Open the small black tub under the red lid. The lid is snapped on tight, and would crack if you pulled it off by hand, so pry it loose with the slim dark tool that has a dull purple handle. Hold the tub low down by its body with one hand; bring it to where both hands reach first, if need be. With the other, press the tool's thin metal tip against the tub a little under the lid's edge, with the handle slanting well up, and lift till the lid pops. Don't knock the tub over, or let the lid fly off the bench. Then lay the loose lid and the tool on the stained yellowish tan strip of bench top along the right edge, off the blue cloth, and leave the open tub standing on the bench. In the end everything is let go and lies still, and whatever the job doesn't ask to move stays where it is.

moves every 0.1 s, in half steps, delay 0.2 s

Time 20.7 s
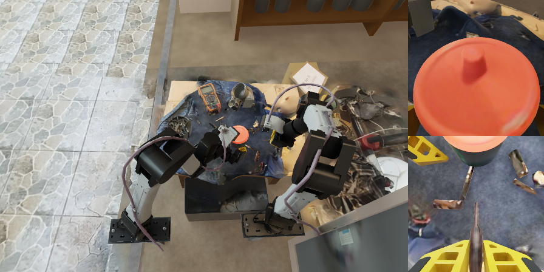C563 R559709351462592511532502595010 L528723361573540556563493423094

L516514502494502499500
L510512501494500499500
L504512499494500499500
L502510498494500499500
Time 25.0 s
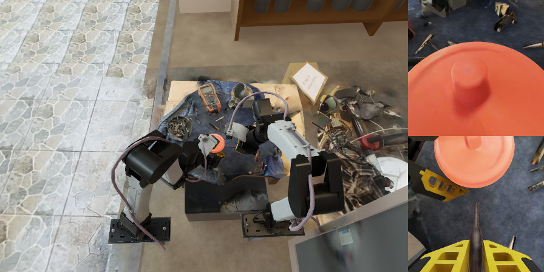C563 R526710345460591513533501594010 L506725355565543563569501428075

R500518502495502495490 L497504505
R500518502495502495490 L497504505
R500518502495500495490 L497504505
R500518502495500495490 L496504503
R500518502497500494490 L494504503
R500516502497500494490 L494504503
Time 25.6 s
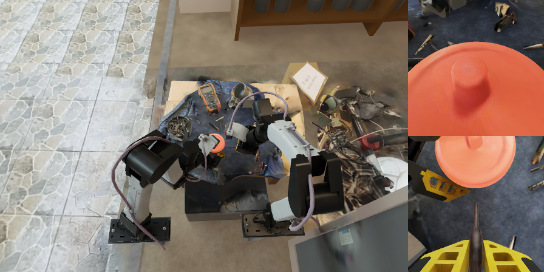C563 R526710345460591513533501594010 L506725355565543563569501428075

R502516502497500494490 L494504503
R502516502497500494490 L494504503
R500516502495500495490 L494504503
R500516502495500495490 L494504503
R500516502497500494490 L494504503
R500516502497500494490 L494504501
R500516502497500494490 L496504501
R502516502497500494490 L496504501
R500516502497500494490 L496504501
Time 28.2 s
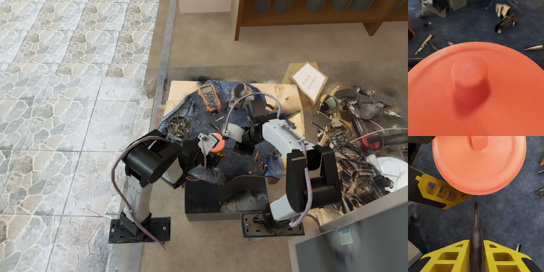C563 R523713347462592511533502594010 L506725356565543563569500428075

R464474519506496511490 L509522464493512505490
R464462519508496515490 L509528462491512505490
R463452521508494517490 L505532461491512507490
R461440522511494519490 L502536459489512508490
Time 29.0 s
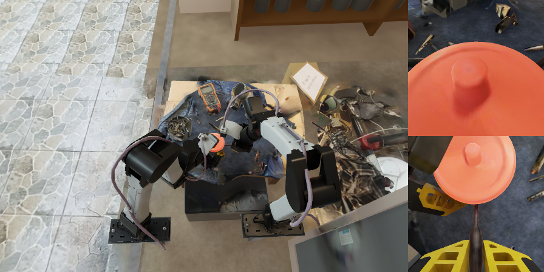C563 R522710348463592512533501594010 L506725356565543563570500428075

R462426519513494520490 L496546456487510510490
R473448512508496513490 L496546458485510510490
R480464505505496509490 L494546458485510510490
R494494499501500504490 L495536464489508508490
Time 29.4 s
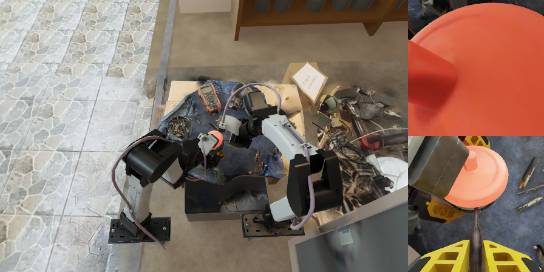C563 R519703349458590515532499595010 L506725356565542563569500428075

R507520491496502499490 L498528470491508507490
R509528489493502495490 L498530468491506507490
R524532485491504491490 L498522474493506505490
R537530489492504489490 L497518478493504505490
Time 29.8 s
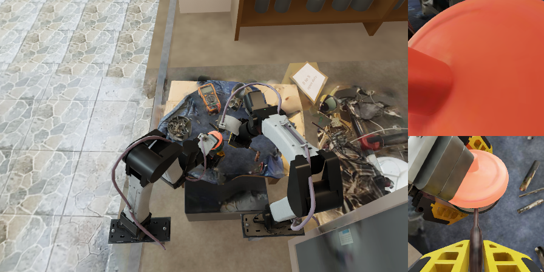C563 R519704348458590514531500595010 L506725356565542563569500428075

R539530489494504489490 L497514480494504503490
R540524484495502491490 L497514480494504503490
R536518483495500495490 L497514480494504503490
R532510483 L499514480494504503490
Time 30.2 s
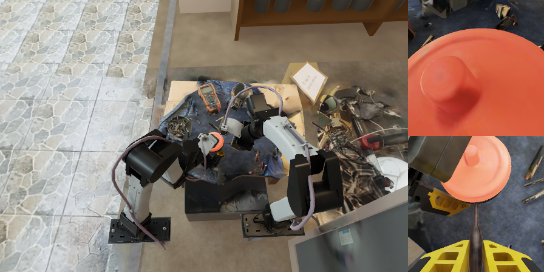C563 R523707347461591513534501594010 L506725356565542563569500428075

R526506486 L497514480494504503490
R515502490 L498514486496502503490
R509502495 L499512492
R506504497 L498510498498500502490
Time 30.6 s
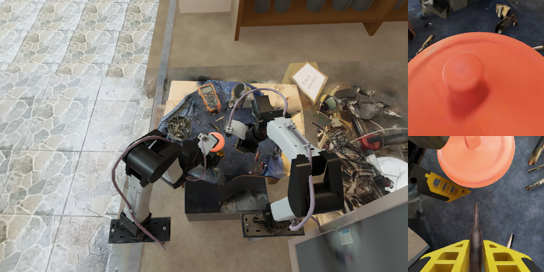C563 R526707346462592512534502594010 L506725356565542563569500428075

R506502497 L498510500
R506504497 L498510500
R506502497 L498510498
R506502497 L497510496
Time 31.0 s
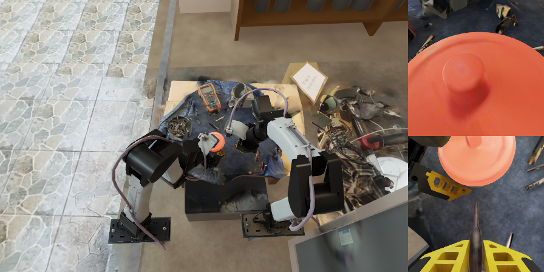C563 R526707346462592512534502594010 L506725356565542563570500428075

R506504497 L497510496
R506502497 L497510496
R506502497 L497510496
R506502497 L497510496
R506504497 L497510496
R506502497 L497510496
R504502497 L497510496
R504502499 L497510496
R504502499 L497510496
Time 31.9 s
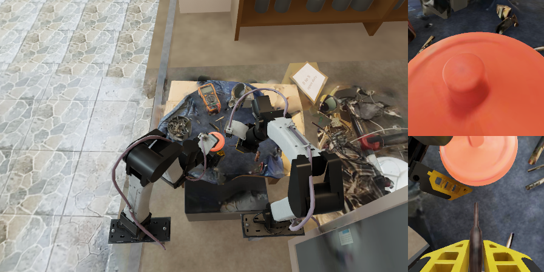C563 R526707345462592512533502594010 L506725356565542563570500428075

R504502499 L497510496
R504502499 L497510496
R504502499 L497510496
R504502499 L497510496
R504502499 L497510496
L497510496
L497510496
L497510496
L497510496
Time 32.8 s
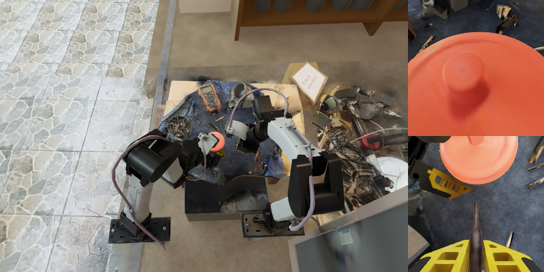C563 R527707345462592511533502594010 L506725356565542563570500428075

R500500502 L505496491502504500490
R501500506 L512484488504508497490
R518500496 L512484488504506497490
R535500487500502500490 L511486488504506497490
R551502491505510503490 L511486488504506497490
R558500498511516505490 L511486488504506497490
R556498510515528508490 L511486488504506497519
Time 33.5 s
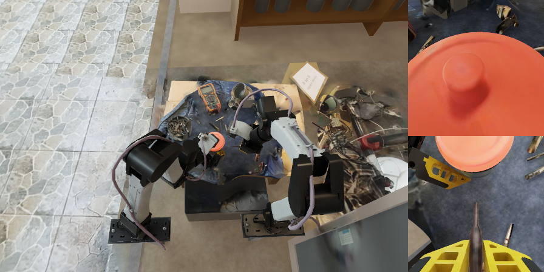C563 R533708344463592512537503593010 L506725356565542563570500428075

R547498522518534512490 L511486488504506497519
R543500522516540516490 L497478478504506497514
R541502523514544516490 L481470468504506497500
R541500521515546518490 L468458458504506499500
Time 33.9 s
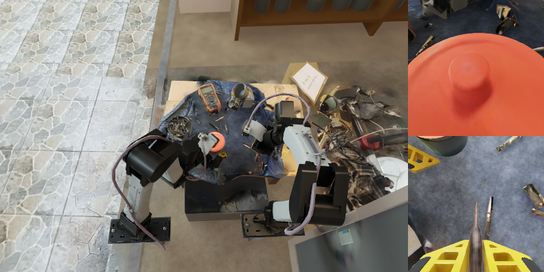C563 R544709348465589527552495585010 L506725355565542563569499428093

R541500523515548518490 L463450455506506499500
R541500523515548518490 L455446454
R541500523515550520490 L451446452503502504500
R541500521513548518490 L451442452501502506500
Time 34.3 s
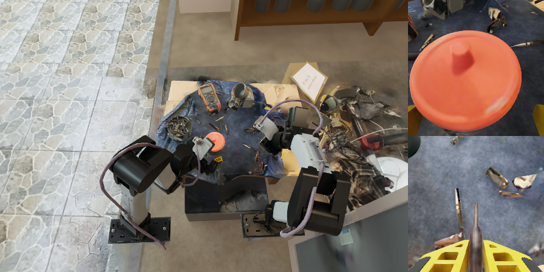C563 R554710353470583547574489566010 L499718346567543561568497427093

R543500518513548518490 L453432456505504505500
R530500514508536515490 L466440470508504503500
R528504510506534515490 L472436476510504503500
R530508514508534513490 L472436476506504503500
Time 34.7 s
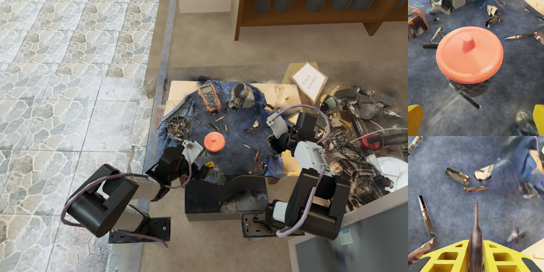C563 R560710357477578558586489549010 L492710340565546560569497427093

R534512513508536513490 L475422481510504503500
R540518513506542513490 L478416487512504500500
R549522515506548515490 L480418487512506500500
R555522517506552517490 L483428490512506500500
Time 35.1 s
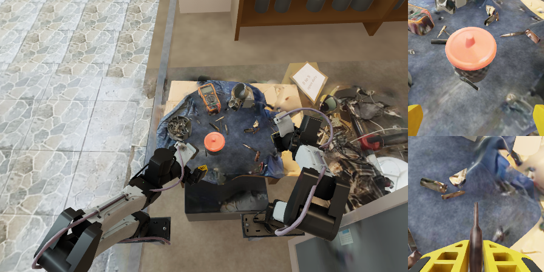C563 R566710360484572567593489534010 L486703334563551558569496428093

R559522516509554519490 L489440493514506500500
R559522516509556519490 L498456500512506500500
R558524514509556519490 L503466504510506501500
R558530514509554519490 L503472508510504501500
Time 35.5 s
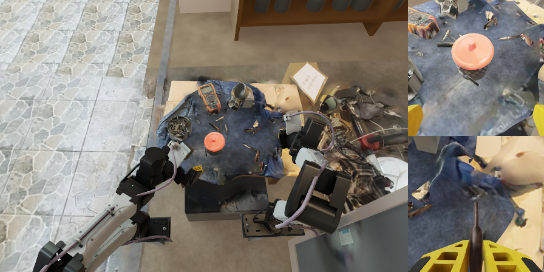C563 R575711366497565576599492510010 L483697331564550558569497427093

R560534512508550517490 L503474508510504501500
R560544514506542515490 L503476508510504501500
R561550516504536514490 L503476508510504501500
R557560520503522508490 L503476508510502501500
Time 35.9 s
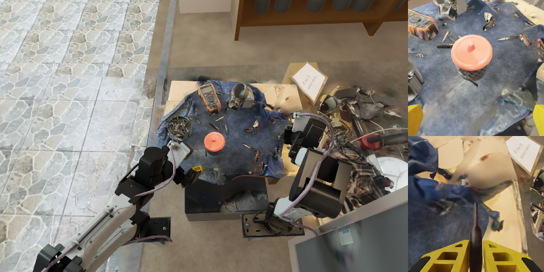C563 R584714370511559580599498488010 L483697331564551558568497427093

R554556527505512503490 L503476508510502501500
R540534527504506501490 L503476508510502501500
R525526523506502499490 L503476508510502501500
R517522524508500499490 L503476508510502501500
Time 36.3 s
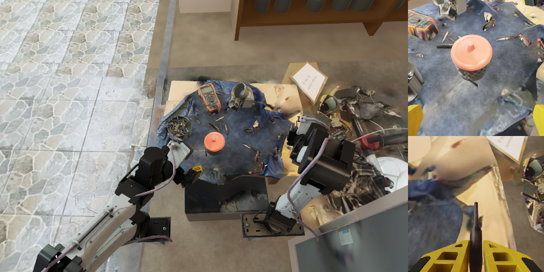C563 R592725371516560578598502478010 L483697331564550558568497427093

R511522519 L503478508508502501500
R506520511 L501486506506502501500
R501520508 L500494502
R501522504
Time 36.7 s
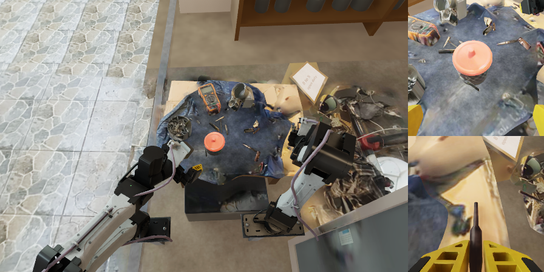C563 R594728374517557580598501478010 L483694332565548559567500426093

R498526500
R495520497495500505490
R493514493495500505490
R491508493495500505490
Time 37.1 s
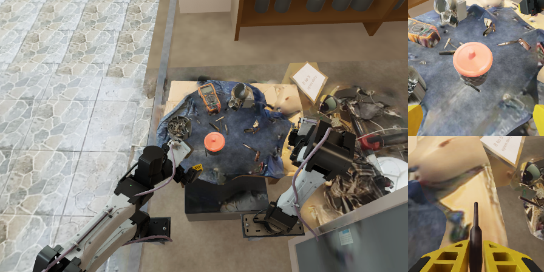C563 R595728375517555582598501479010 L483694332565548559567500426093

R489502491495500505490
R489496491494500503490
R489494493
R492494497
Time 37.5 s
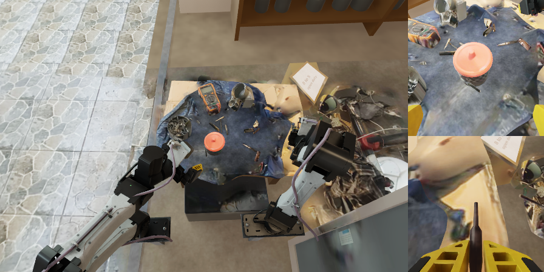C563 R594728374516557580598502479010 L483694332565548559567501426093

R494496499
R496496499
R496496499
R496496499
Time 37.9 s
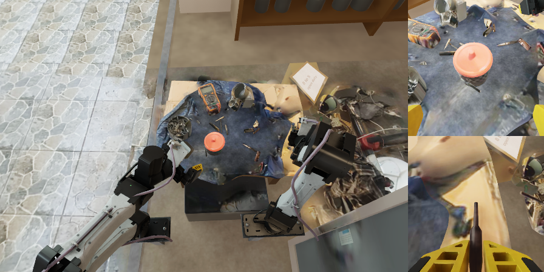C563 R594728373516558580598502479010 L483694332565548559567501426093

R496496499
R496496499
R496496499
R498496498
R498496498
R498496500
R498496502
R498496502
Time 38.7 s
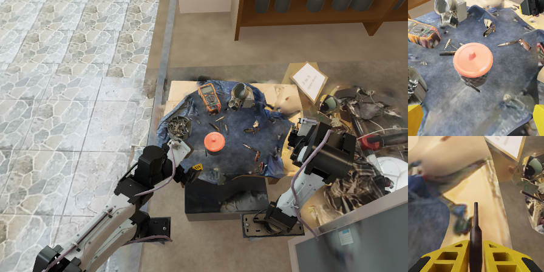C563 R593728373516558580598502479010 L483694332565548559567501426093

R498496502
R499496504
R499496504
R499496504
R499496504
R498496502
R498496502
R498496502
R498496502
R498496502
R498496502
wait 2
R502500502
R505500503500502500490
R505500503500502500524
R505500503500502500524
R505500503500500500517
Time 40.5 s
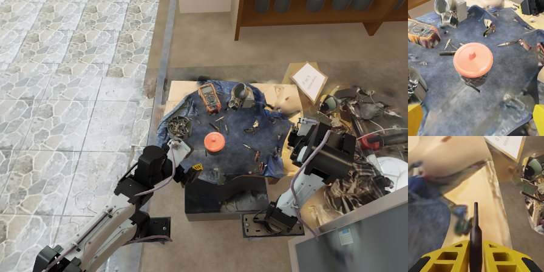C563 R593728373517558580598502478016 L483694332565548559567501426093

R505500503
R503498504
R505498505
R503468510504502497500
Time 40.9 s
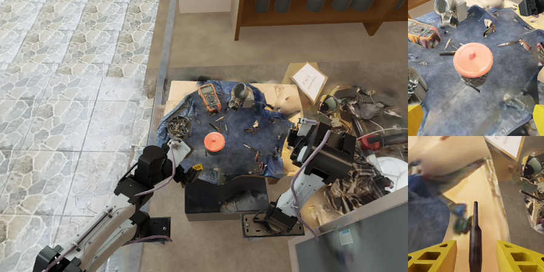C563 R593728373517559579598502478033 L483694332565548559567501426093

R502438514506502497500
R498402514508502497500
R498382514510502497500
R481384509507494493500
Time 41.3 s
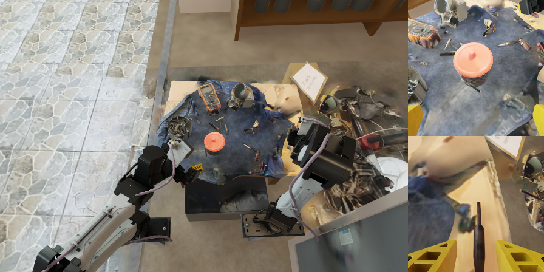C563 R592723372516561578598502478033 L483694332565548559567501426093

R464394503505488489500
R446432491499482490500
R439458484497478490500
R434478477493476491500
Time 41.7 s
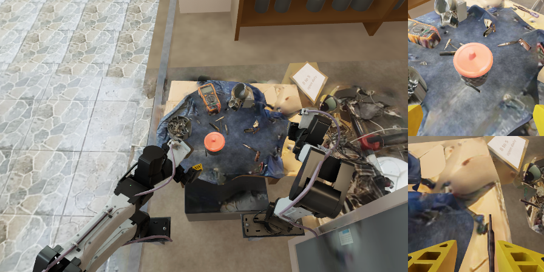C563 R585707369513561578599501483033 L483694332565548559567501426093

R449492479491482491500
R444502473489480491500
R439506468487480492500
R428504464487476492500
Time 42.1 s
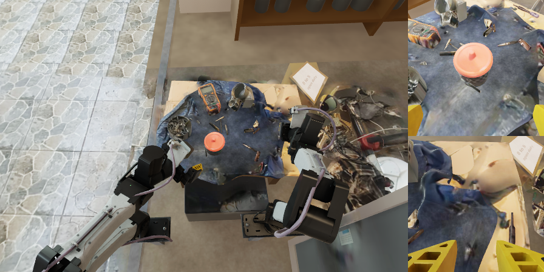C563 R573703365505565576600497496033 L483694332565548559567501426093

R446502475491482493500
R447496479491480493500
R440492476489480493500
R430480477493476491500
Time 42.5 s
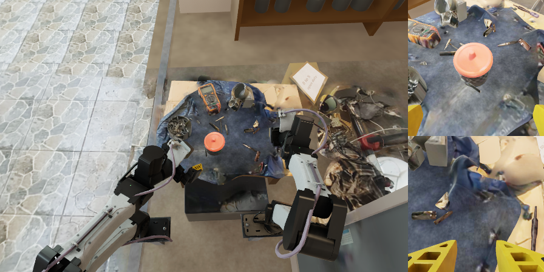C563 R561703359497570572599495509033 L483694332565548559567501426093

R453472492499482492500
R453472494499484492500
R444474490495482493500
R431472483495478493500
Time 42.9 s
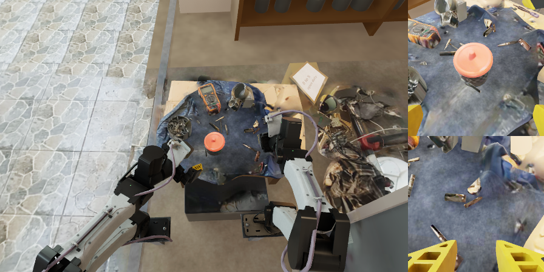C563 R552702354492573567598493520033 L483694332565548559567501426093

R453470494499486494500
R451470495499488496500
R442472490495486497500
R429472484493482495500
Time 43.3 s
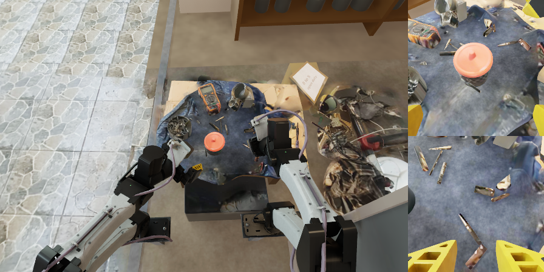C563 R540701348485578561593491535033 L483694332565548559567501426093

R451472495497488496500
R449474497498490498500
R439476494495488497500
R428478492494486497500
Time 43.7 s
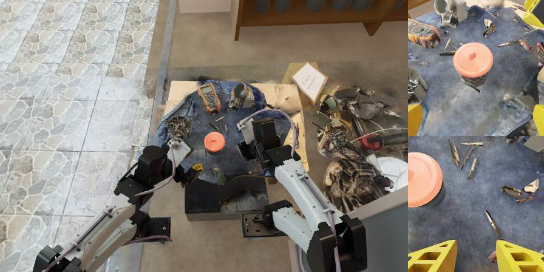C563 R531699344481581556589490545033 L483694332565548559567501426093

R436492505496492499505
R448502517498500498505
R457506524
R467500525500506500500
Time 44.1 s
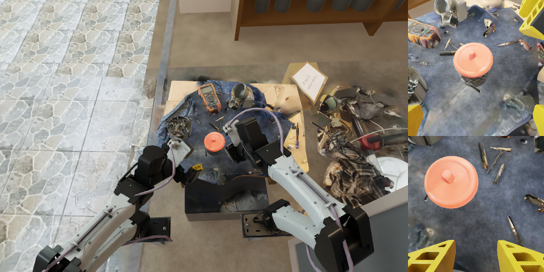C563 R520698341477583550584490554037 L483694332565548559567501426093

R473496526502506502500
R476496528505504503500
R475498526
R477500523
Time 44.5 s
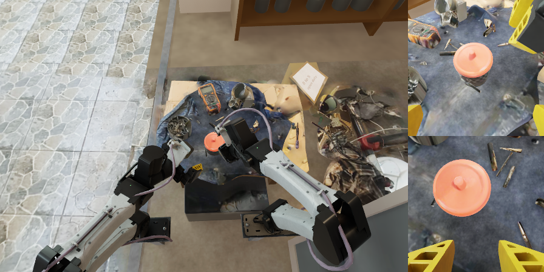C563 R515700343478584550584490554037 L483694332565548559567501426093

R479500521
R481498521
R479498523
R481494523
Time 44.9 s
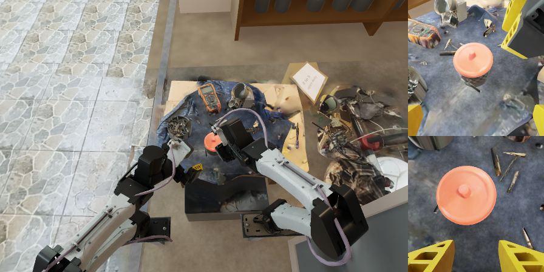C563 R513702344478584550584490554037 L483694332565548559567501426093

R485494520
R489492520
R489490520
R488490518
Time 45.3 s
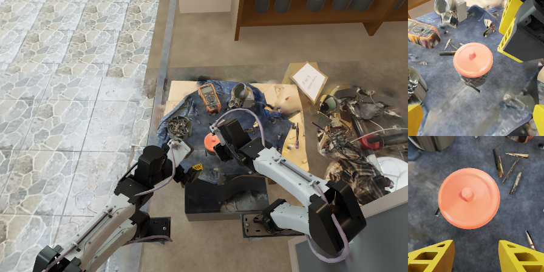C563 R512702344478584550584490553037 L483694332565548559567501426093

R488490518
R490490517
R490490517
R490490517
R490490517
R490490517
R490492517
R494494515
R497498508
R497498506
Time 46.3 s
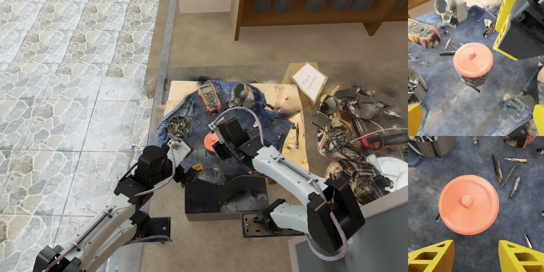C563 R511701346478583551584490553037 L483694332565548559567501426093

R497498506
R497498506
R497498506
R497498506
R499498504
hold
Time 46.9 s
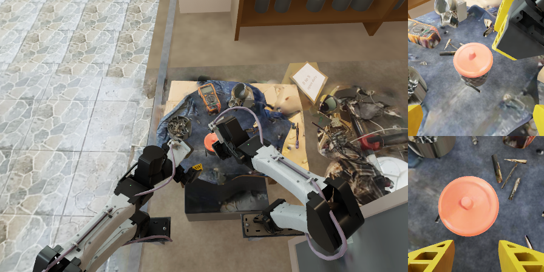C563 R511701346478583551584490553037 L483694332565548559567501426093

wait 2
R493508509498502500500
R486516518
R477530525
R475536526
